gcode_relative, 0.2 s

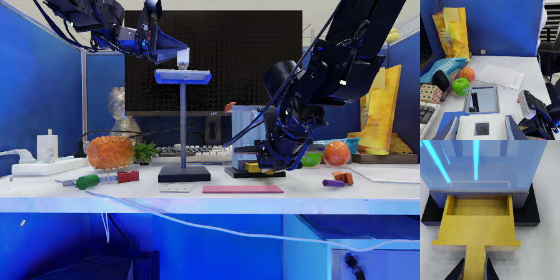R 469 -135 27, 81 11 -57, 13 -99 0, 14. L 530 49 299, 13 -98 -12, -99 -13 -1, 38. Camera -38 -13 99, 100 0 -2, 0 -100 -1

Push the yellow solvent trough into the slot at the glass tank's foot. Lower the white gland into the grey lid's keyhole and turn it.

T1 G91 G1 X14.4 Y1.5 Z0.5 A0.0 B0.0 C0.0 S0.0
T2 G91 G1 X0.0 Y0.0 Z0.0 A0.0 B0.0 C0.0 S27.1
